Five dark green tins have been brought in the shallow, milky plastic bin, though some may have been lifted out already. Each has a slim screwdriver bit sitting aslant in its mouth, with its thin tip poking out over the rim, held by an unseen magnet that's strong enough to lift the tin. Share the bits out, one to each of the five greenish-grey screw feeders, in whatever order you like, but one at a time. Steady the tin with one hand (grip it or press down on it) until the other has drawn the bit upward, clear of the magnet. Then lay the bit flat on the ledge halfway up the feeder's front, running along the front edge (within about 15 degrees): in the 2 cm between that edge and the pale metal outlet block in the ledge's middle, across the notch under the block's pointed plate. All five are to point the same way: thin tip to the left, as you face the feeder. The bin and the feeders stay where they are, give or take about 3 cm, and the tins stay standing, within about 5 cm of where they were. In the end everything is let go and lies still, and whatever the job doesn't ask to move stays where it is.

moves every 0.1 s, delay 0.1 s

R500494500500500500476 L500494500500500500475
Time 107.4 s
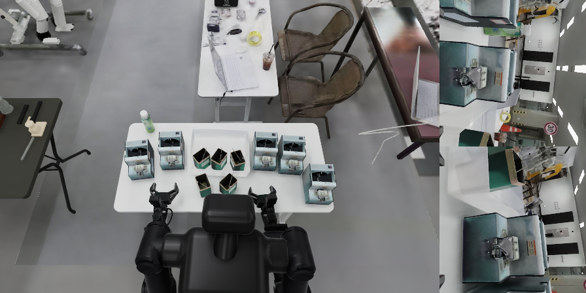C561 R552841384488520597599511510107e566792254 L427830386504505600600491497107e443793256

R500489500500500500476 L500489500500500500475
R501474500500500500460e523494492 L502476500500500500460e481493486
R501464499500500500471e532491490 L504466500500500500472e473490481
R495450501500498499460 L530468506500504496460
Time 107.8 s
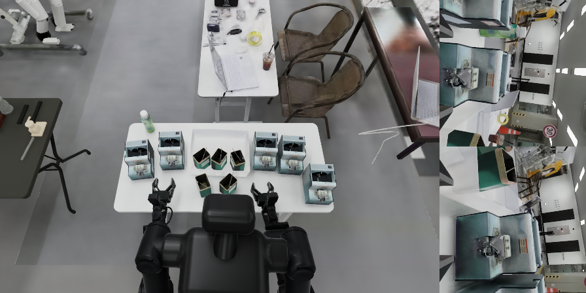C561 R553834385489520597599511508071e571791252 L427823386502505600600491498070e441791254

R492446502498497499470 L551477511500506490471
R487455512494493495460e534495512 L561484514499509486460e492501505
R484472520489490491471e537501533 L561489515497512485470e481502511
R478479525488487489483 L563492516495517490471
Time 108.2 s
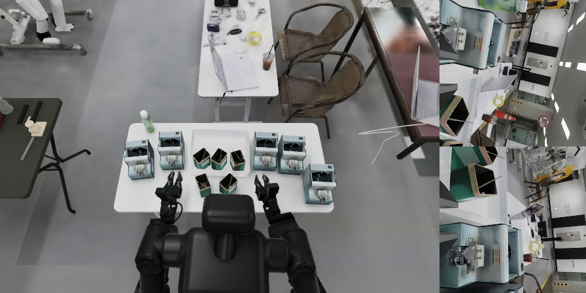C561 R549819387484531594599508514024e581788254 L446815390513506599596476489022e437790253

R478480527488487490495 L563492517494518493484
R478482529487487490500 L561490517493518498495e472505531
R478482532487486489500 L561490517492519502500e468504539
R475481535486485488500 L562490516491521508500
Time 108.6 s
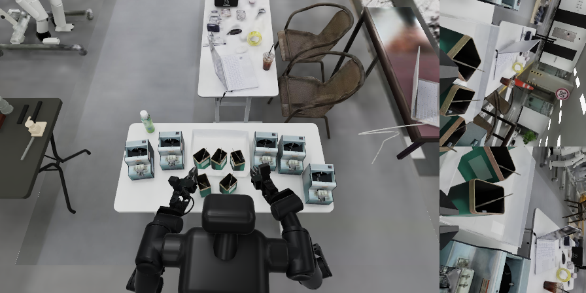C561 R540816396474554580595499532013e588790277 L471814395537517591589466470000e429792263

R475481537484484487500 L562488517491520511500
R473479537484484488500 L560486519493519516500
R475480537485485488500 L560486520494519519500
R475484534485486489500 L560486520495518523500
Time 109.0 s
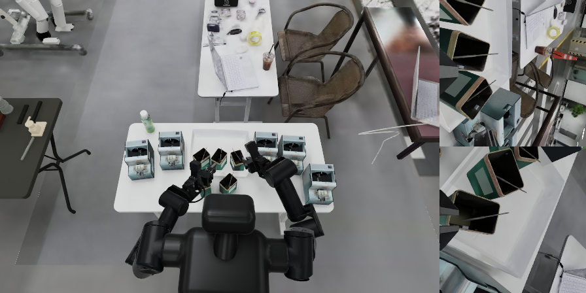C561 R531813407469578555584496553013e585782314 L496814399555539574583477450000e426794285

R478486532486487489500 L561487521496516525500
R486493532489490489500 L554491519499512519500
R485499528492492491500 L546495517501507512500e525484551
R490504518496495494500 L527505509500503506500e512489528
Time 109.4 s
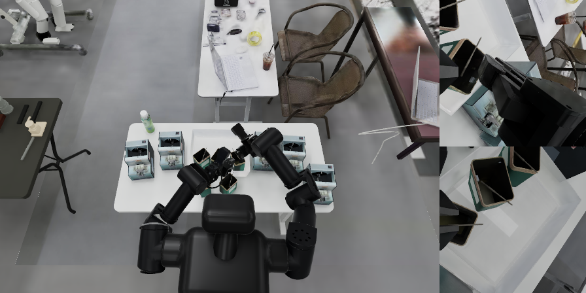C561 R521811418471590532573499568013e580760340 L518813405553559561577497436000e435791312

R495505512499498496500e493478513 L515507505500502502500
R498505505e500488506 L505506503
R503501504 L502501501
R502499502 L501498501
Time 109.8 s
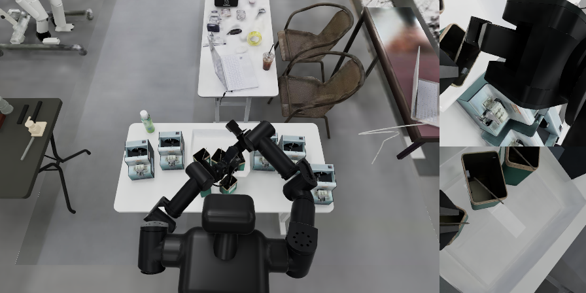C561 R519813422474592528571498570013e576752346 L523815407552562559575500434000e438788318

hold
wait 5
R500503500 L501503500
R500506499 L501507499
R499513500 L501514498
